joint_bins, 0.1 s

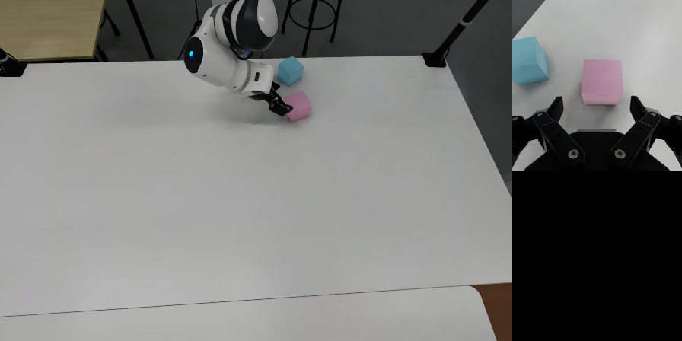R joints 34 9 -29 -125 49 108 -136, 461 209 79, -28 65 -71, 91 41 2, 89. Camera 1020 117 753, -42 2 -91, -3 100 3

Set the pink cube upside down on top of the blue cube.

128 127 128 127 127 129 128 255
